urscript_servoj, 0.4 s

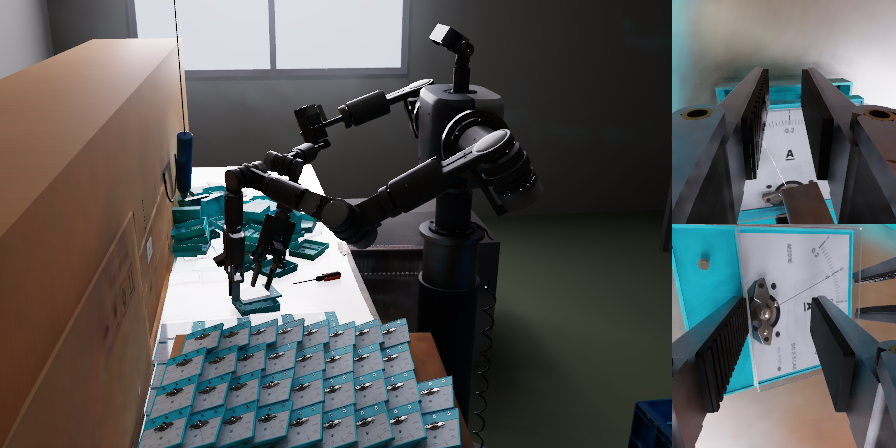R joints -20 92 12 -68 55 70 -40, 550 46 73, 33 29 -90, 88 25 41, 35. L joints -147 -103 145 -49 -40 88 -69, 622 80 64, 5 -11 -99, 32 -94 12, 18. Camera 522 1774 875, -10 -93 -34, -99 11 0
servoj([-0.3463, 1.6125, 0.2118, -1.1794, 0.9554, 1.2260, -0.6903]) # right
rq_move(136) # right
servoj([-2.5574, -1.8036, 2.5361, -0.8588, -0.6939, 1.5444, -1.1990]) # left
rq_move(195) # left

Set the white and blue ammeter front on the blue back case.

servoj([-0.3600, 1.6292, 0.2148, -1.1327, 0.9465, 1.2034, -0.7084]) # right
rq_move(138) # right
servoj([-2.5616, -1.8161, 2.5310, -0.7988, -0.6917, 1.5082, -1.1689]) # left
rq_move(197) # left
